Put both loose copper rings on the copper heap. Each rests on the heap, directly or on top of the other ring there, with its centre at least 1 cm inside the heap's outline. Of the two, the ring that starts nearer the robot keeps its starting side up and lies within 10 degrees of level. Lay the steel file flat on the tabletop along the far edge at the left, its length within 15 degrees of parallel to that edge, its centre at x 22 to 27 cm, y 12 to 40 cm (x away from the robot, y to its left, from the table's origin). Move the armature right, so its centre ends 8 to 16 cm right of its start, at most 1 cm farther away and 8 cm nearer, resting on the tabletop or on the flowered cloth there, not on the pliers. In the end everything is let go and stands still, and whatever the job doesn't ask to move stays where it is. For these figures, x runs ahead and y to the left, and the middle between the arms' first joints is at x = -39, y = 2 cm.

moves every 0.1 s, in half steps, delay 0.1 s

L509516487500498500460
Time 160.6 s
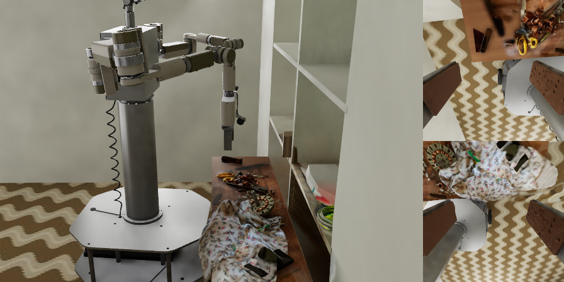C520 R517632600501600502489502401084 L522649794501600500493500400084

R502500496 L520536476500496500460
R501500494 L532562457500494500480
L540582440500490500494
L541592432500488502500
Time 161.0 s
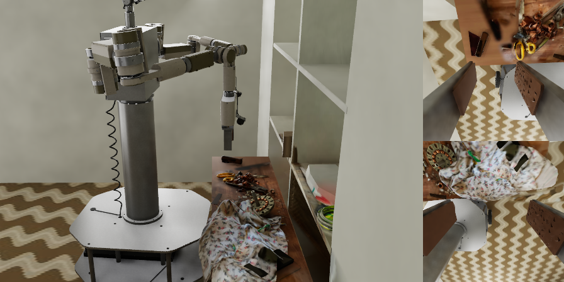C520 R517632600501600502489502401084 L529660785501600501499501400045

L545594429500486502500
L545594429500484500500
L543596427498484500500
L543596427498482500500
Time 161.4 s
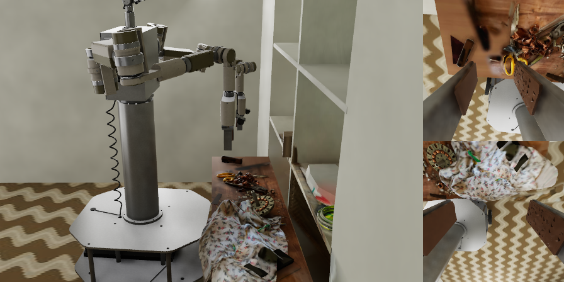C520 R517632600501600502489502401084 L539680770501600500512500401044

L543594429500482500500
L543594429500484502500
L543596427500482502500
L543596427500484500500
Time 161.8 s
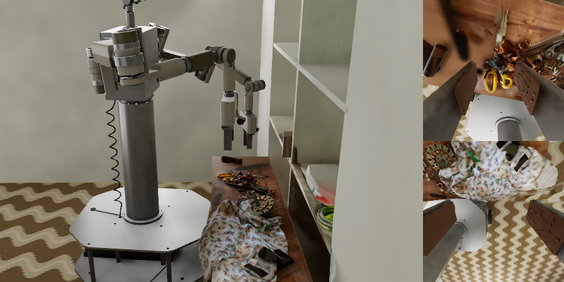C520 R517632600501600502489502401084 L550700755500600500527500404044

L543594427500486500500
L538586434500488500500
L532580438500492500500
L522560458500494502500
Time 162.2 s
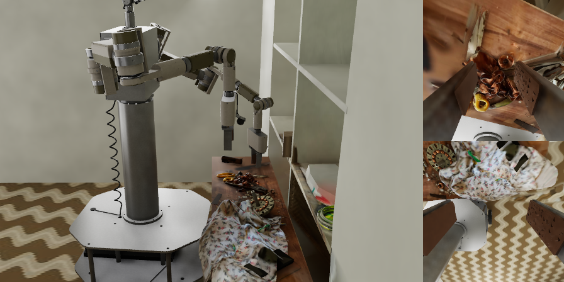C520 R517632600501600502489502401084 L560718742500600501537500407044

L513540471
L507520485
L497508494
L498504500
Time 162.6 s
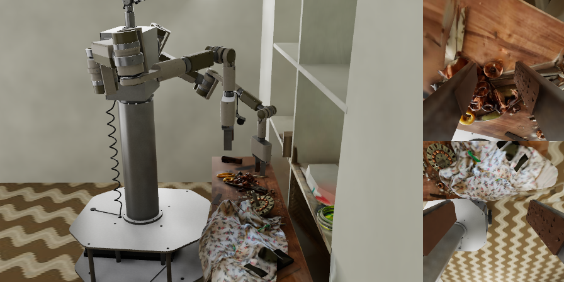C520 R517632600501600502489502401084 L561723738499600501538501408044

L500504502
L500504502
L500504500
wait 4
L498516504498500498500
L499534508
L497546508
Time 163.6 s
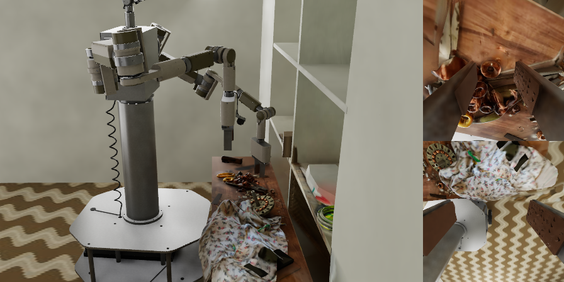C520 R517632600501600502489502401084 L561727738500600499538499407044

L498550502
L496536498
L494522497
L492512497
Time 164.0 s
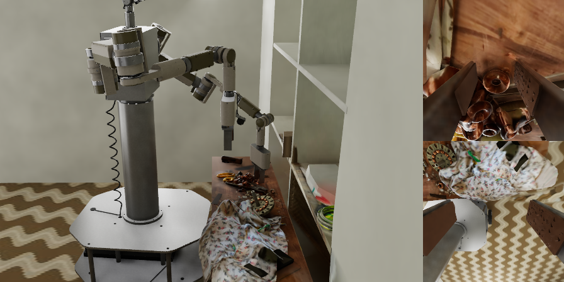C520 R517632600501600502489502401084 L561734739500600500538499407044

L487506495
L492502497
hold
hold
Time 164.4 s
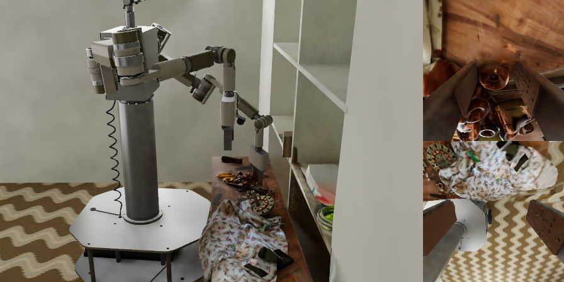C520 R517632600501600502489502401084 L559735738500600499537499407044

hold
hold
L500500500500500500474
L500500500500500500474
L500500500500500500490
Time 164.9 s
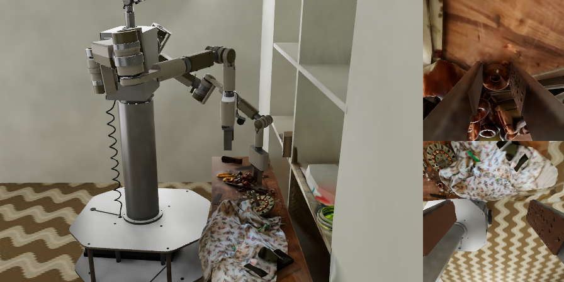C520 R517632600501600502489502401084 L559735738500600499537499407029

L500500500500500500490
L500500500500500500490
L500480500
L502458500
L490446505
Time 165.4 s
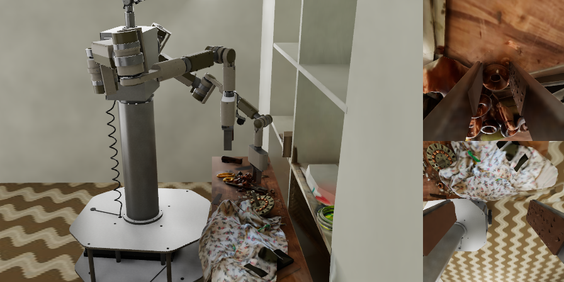C520 R517632600501600502489502401084 L558732738500600499537499407029

L479438510
L452462523500496500490
L431488531500492500490
L443512528
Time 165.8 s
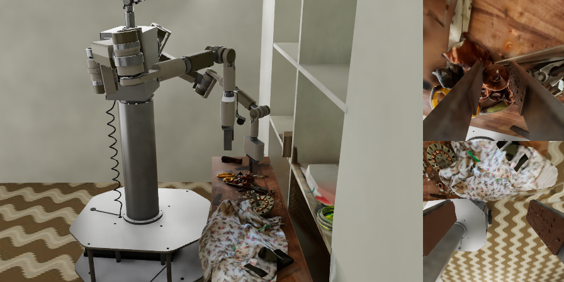C520 R517632600501600502489502401084 L549723741500600499540499408029

L462528520
L481528512
L494522503
L500512500
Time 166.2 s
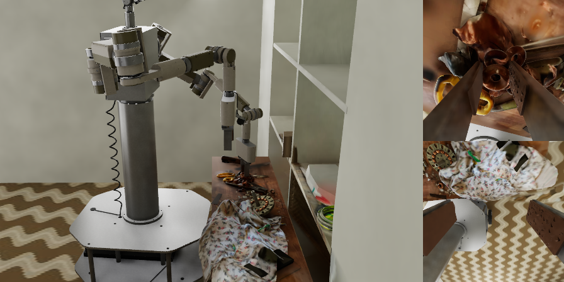C520 R517632600501600502489502401084 L544728744500600500541500409029

hold
hold
hold
hold
L500498500500500500520
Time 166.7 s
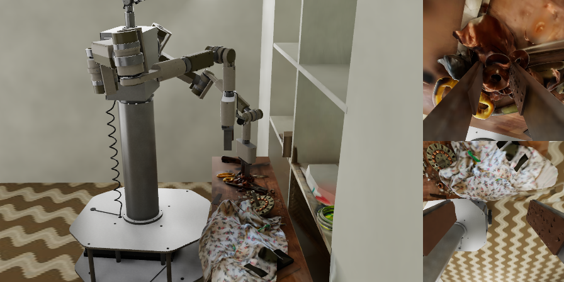C520 R517632600501600502489502401084 L544728744500600500541500409029

L500498500500500500520
L500498500500500500506
L500496500
L500476498
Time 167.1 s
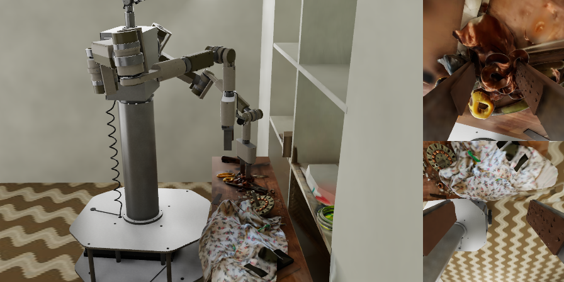C520 R517632600501600502489502401084 L544728744500600499541500409048

L500458496
L490458461500484500500
L479464428500468500500
L470476403500448500500
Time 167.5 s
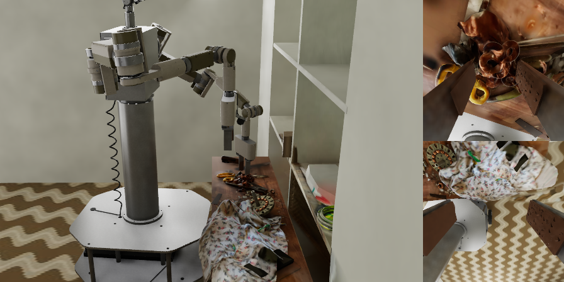C520 R517632600501600502489502401084 L541720737499600500552500415048

L467488395500426500500
L468492399500422500500
L471492408500422500500
L471492410500422500500
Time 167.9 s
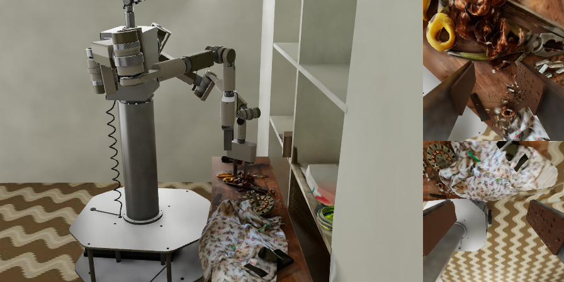C520 R517632600501600502489502401084 L535718716500600500592500461048

L471492412500424500500
L471494410500422500500
L471494408500422500500
L468508407500430500500
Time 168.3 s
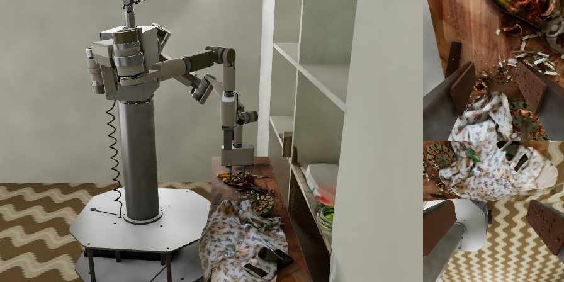C520 R517632600501600502489502401084 L529717697500600500597500523048

L468524407500434500500
L475530434500456500500
L482530462500478500500
L492516485500490500500
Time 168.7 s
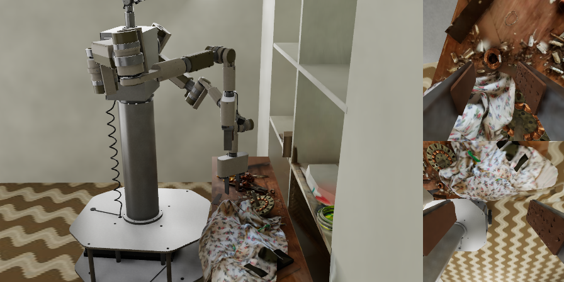C520 R517632600501600502489502401084 L525723683500600500583500555048

L498504498
hold
hold
hold
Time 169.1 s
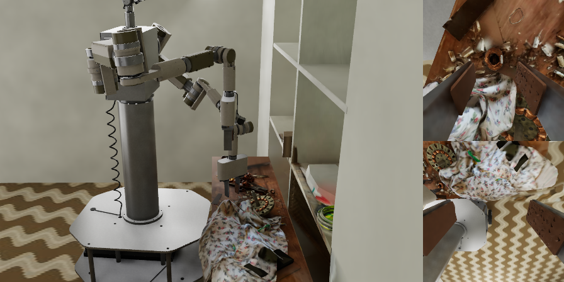C520 R517632600501600502489502401084 L524723683500600501583500556048

hold
L498520500
L496542500
L496546500
L496540500
L496530500
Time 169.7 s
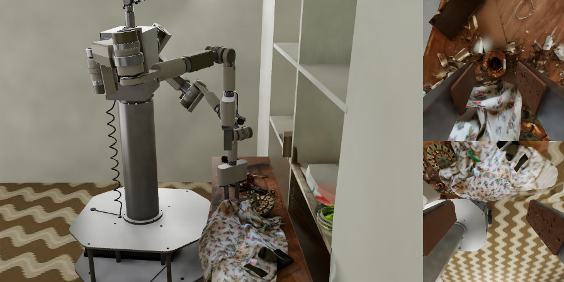C520 R517632600501600502489502401084 L524732683500600500582500557048

L498522498
L498512498
hold
hold
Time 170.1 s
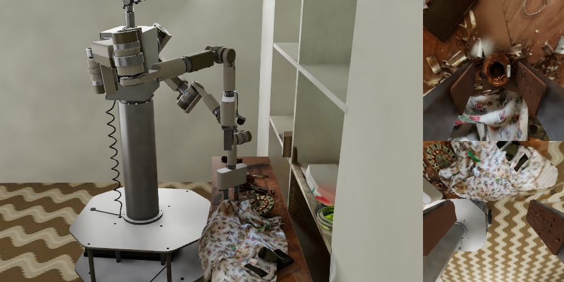C520 R517632600501600502489502401084 L524735683500600500582500557048

hold
L502500500500500500470
L502500500500500500470
L500500500500500500490
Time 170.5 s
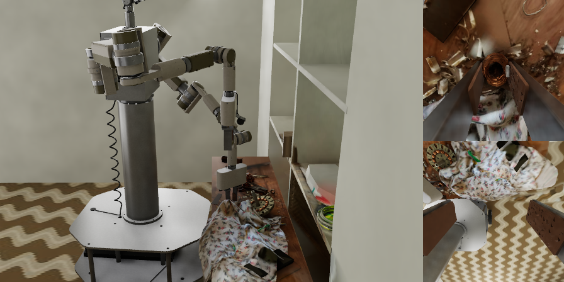C520 R517632600501600502489502401084 L524735683500600500582500557027

L500500500500500500492
L500500500500500500492
L500500500500500500492
L500474500
L500450500
L510442517500504500490
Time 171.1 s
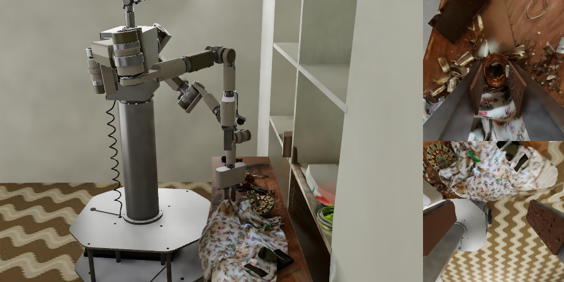C520 R517632600501600502489502401084 L522730682499600499583501556027

L516442537500506500490
L532466577500522498490
L543492610500538498490
L547500628502544500490
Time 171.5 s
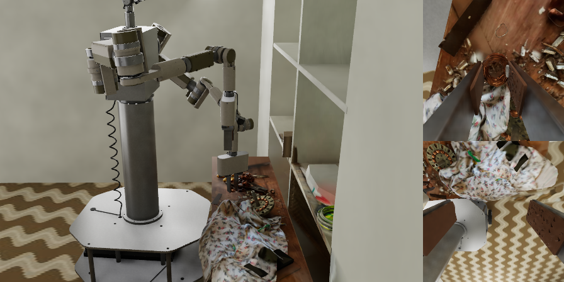C520 R517632600501600502489502401084 L528723697500600499591500540027

L547502632502550500490
L545502626500546500490
L543502624500540500490
L534514593502524500490
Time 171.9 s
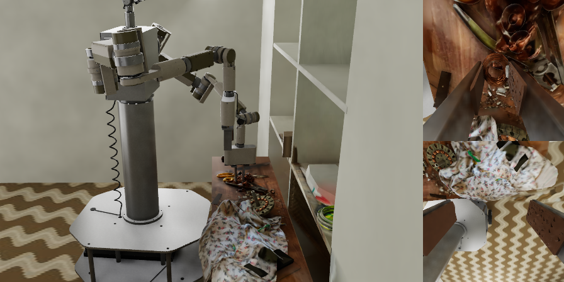C520 R517632600501600502489502401084 L537723723499600500600501504027

L523526564502508500490
L509526529
L501526508
L500514502
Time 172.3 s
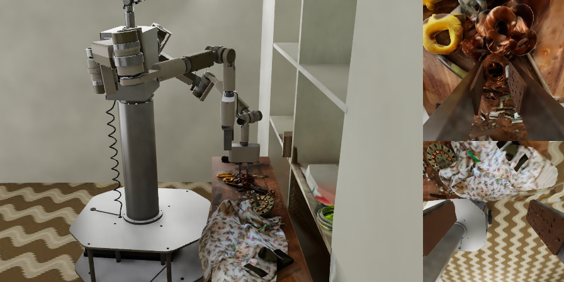C520 R517632600501600502489502401084 L541728732500600500600500501027

hold
hold
hold
L500500500500500500516
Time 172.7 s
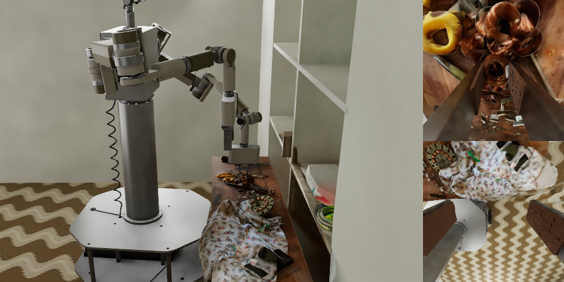C520 R517632600501600502489502401084 L540728731500600500600500500027

L500500500500500500516
L500498500500500500505
L500496500
L498478498
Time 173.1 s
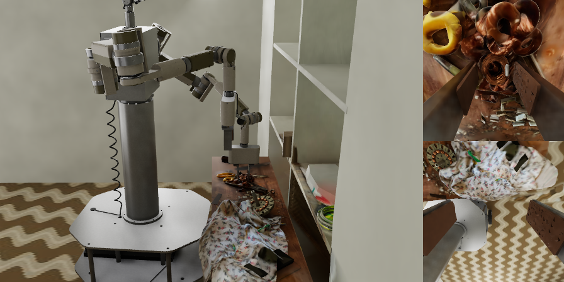C520 R517632600501600502489502401084 L540728731500600500600500500042

L498460498
L479462474500504500500
L457470452500506500500
L434484426498514500500
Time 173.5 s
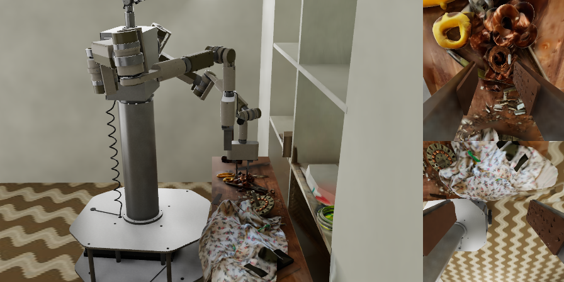C520 R517632600501600502489502401084 L535721726499600500600501498042

L423496411498522500500
L416502406500524500500
L416502406500524500500
L423518415498522500500
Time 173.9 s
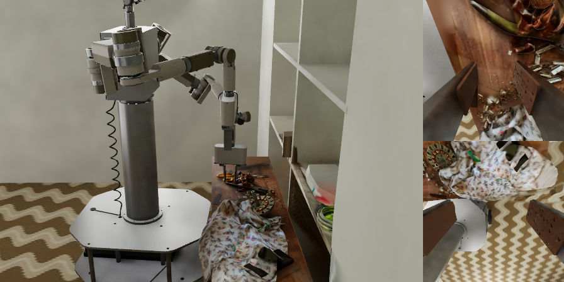C520 R517632600501600502489502401084 L519720707500600500598500481042

L434532426498518500500
L455532452500510500500
L473530475500506500500
L487516489
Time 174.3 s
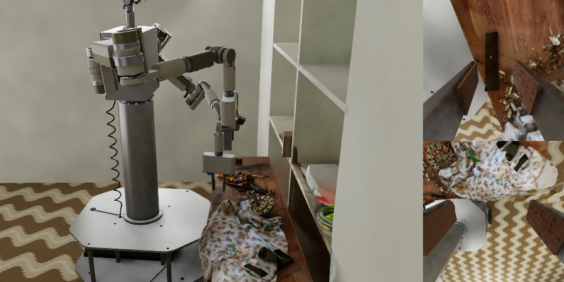C520 R517632600501600502489502401084 L509727696500600500596500471042

L496504496
hold
hold
hold
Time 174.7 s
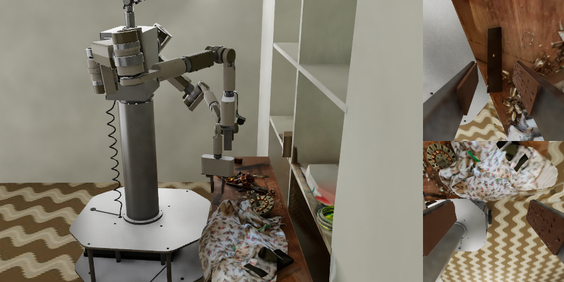C520 R517632600501600502489502401084 L508727696500600500596500472042

L500516504
L501536506500498500500
L499536506
L498528502
L500520500
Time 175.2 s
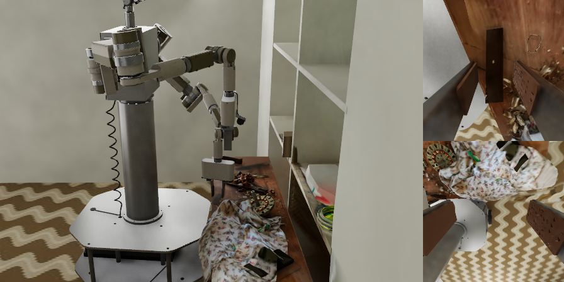C520 R517632600501600502489502401084 L509734697500600500596500472042

L498514500
L498506500
hold
hold
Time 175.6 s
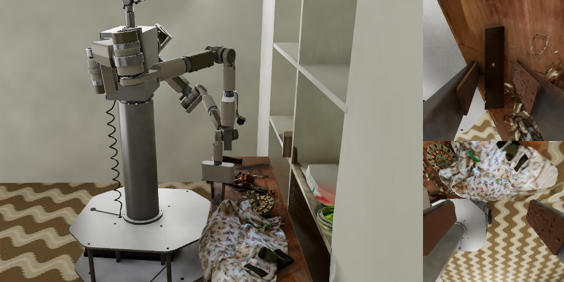C520 R517632600501600502489502401084 L508736697500600500596500472042

hold
L500500500500500502470
L500500500500500502470
L502500500500500500489
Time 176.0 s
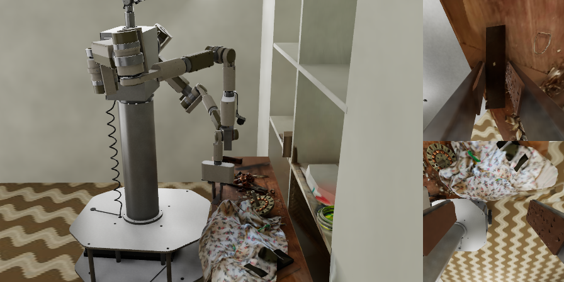C520 R517632600501600502489502401084 L508736697499600500596501472024

L500500500500500500489
L500500500500500500489
L500480500
L500460500
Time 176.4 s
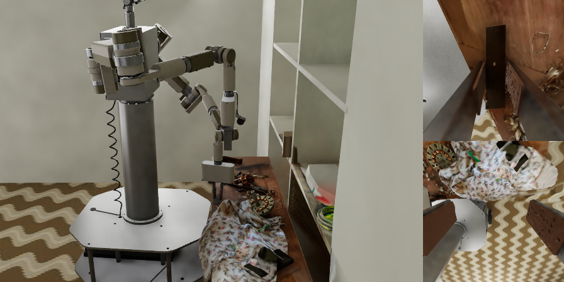C520 R517632600501600502489502401084 L507735697499600500596501471024

L509440505
L519426512
L549448531499496494490
L575474549499492488490
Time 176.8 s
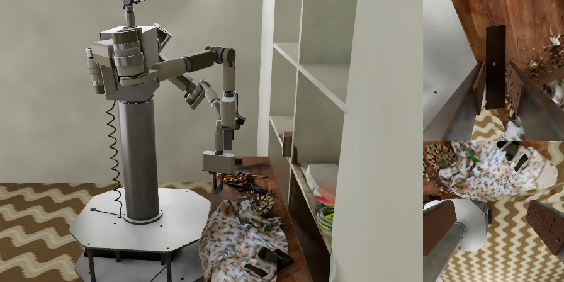C520 R517632600501600502489502401084 L512722699500600499596499472024

L591490565498486484490
L600498570498482482490
L600500572498482480490
L600500572498482478490
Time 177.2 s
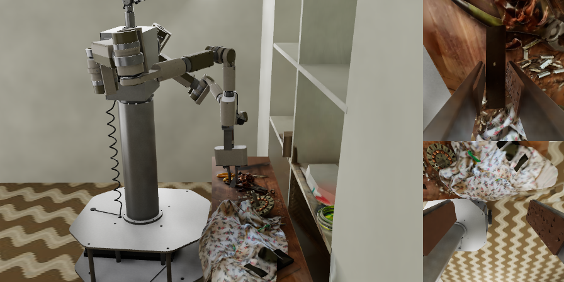C520 R517632600501600502489502401084 L533721714514599499598486484024

L600500574498482478490
L600500572498482478490
L599504568498484482490
L599508564499486486490
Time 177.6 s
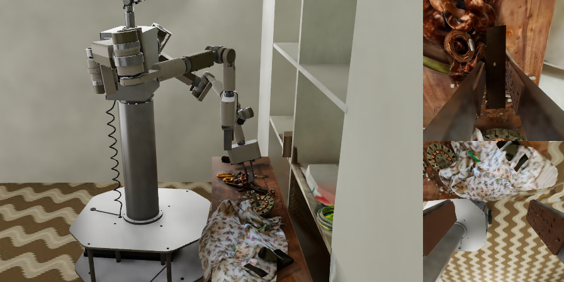C520 R517632600501600502489502401084 L555721728530595499595470497024

L583518544501492492490
L566526521
L551526509
L540526502
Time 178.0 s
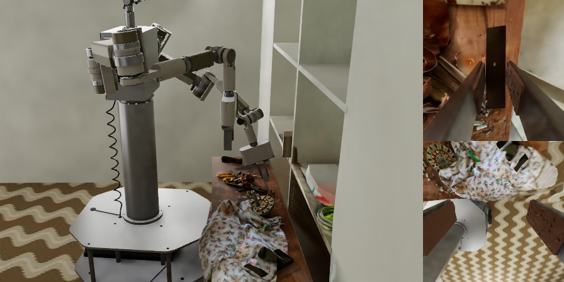C520 R517632600501600502489502401084 L571726735534594501594466501024

L538532500
L536536498
L522528498
L510520497
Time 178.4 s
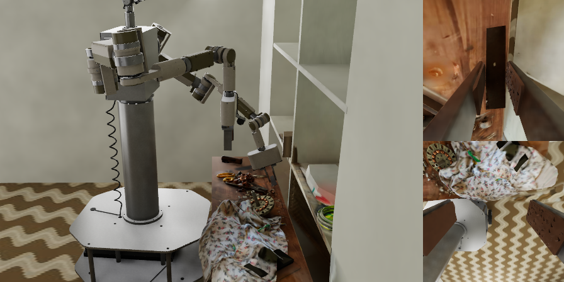C520 R517632600501600502489502401084 L579732736534594501594466501024

L504512498
hold
hold
hold
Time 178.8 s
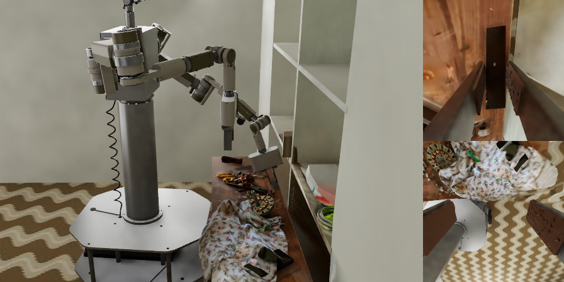C520 R517632600501600502489502401084 L579734735534594501594466501023

hold
R500500502500500500462 L500498500500500500515
R500500502500500500462 L500496500500500500515
R500500500500500500484 L500496500500500500505
L500496500
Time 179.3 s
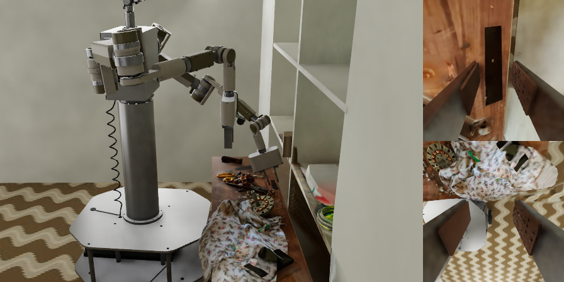C520 R517632600501600502489502401048 L579733734534594500594466501038

R506514516502504500500 L490474503
R511530531502510498500 L482454506
R520556554504520496500 L466430526499500510500
R526576574508530495500 L446412544498500518500
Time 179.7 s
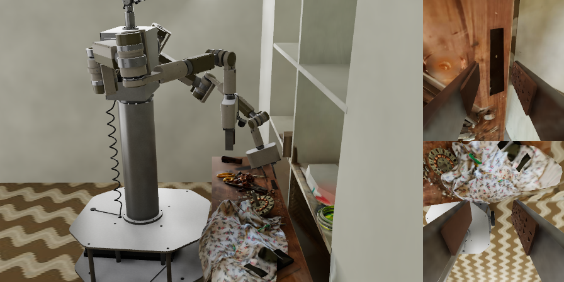C520 R520638606504600504479504402047 L573725736530595500595470501038

R524584582508538495500 L447412554496500521500
R525586584509542493500 L447420554496500524500
R525588586511546491500 L464442542498500516500
R525590584511550491500 L481462526499500508500
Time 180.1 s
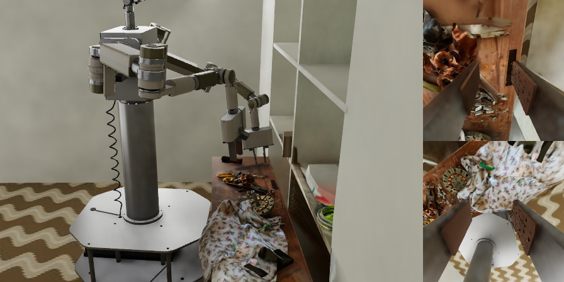C520 R527656624513599508448514416047 L562708746515599498599485501038

R525590586511550493500 L491482515
R525588586511552493500 L500496504
R523588588511550491500
R523588588511548491500
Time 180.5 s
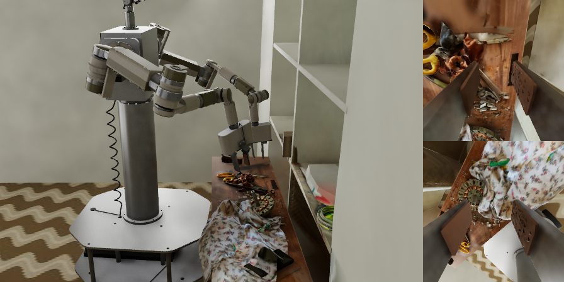C520 R534675642524597509420525446047 L560706748513599498599487501038

R525590586511546491500
R525594584509542493500
R525592564508534495500
R525590546508528495500
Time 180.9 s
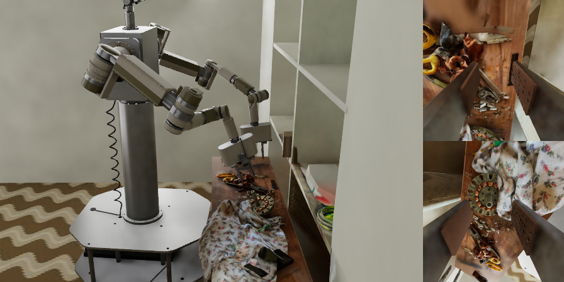C520 R541694658533594507409534476047 L560706748513599498599487501038

R518568522504518498500
R509546509502508500500
R506522503
R502504502
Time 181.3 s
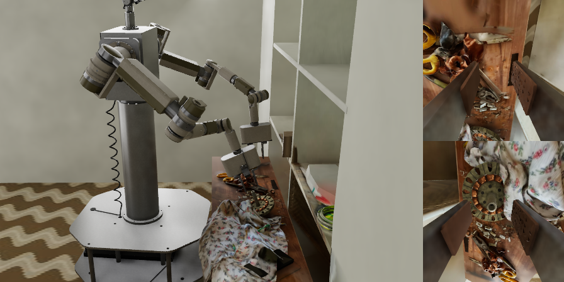C520 R544704660536593505408536486047 L560706748513599498599487501038

hold
hold
hold
R505518506
R511536513
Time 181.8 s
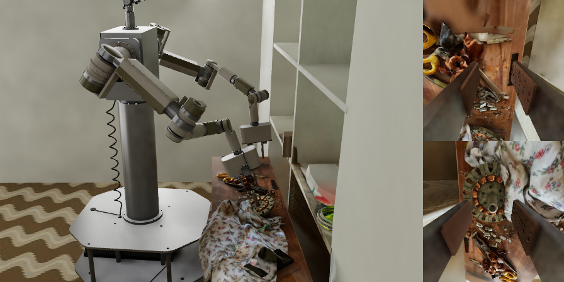C520 R545706661535593505408536486047 L560706748513599498599487501038

R513546513
R515548511
R511538505
R506524503
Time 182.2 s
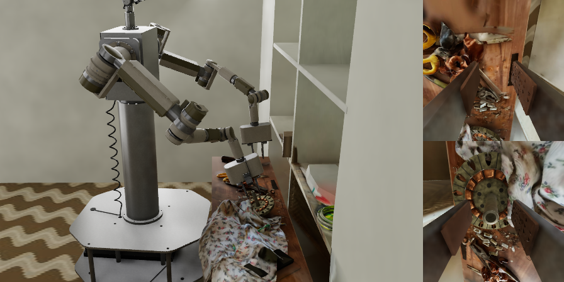C520 R548715663535593505407536487047 L560706748513599498599487501038

R504512502
hold
hold
hold
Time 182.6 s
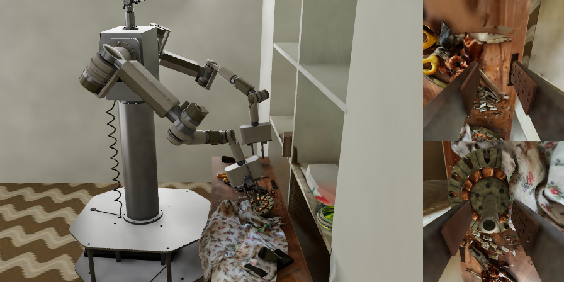C520 R548717663535593505407535487047 L560706748513599498599487501038

R500500500500500500460
R500500500500500500460
R500500500500500500476
R500500500500500500485
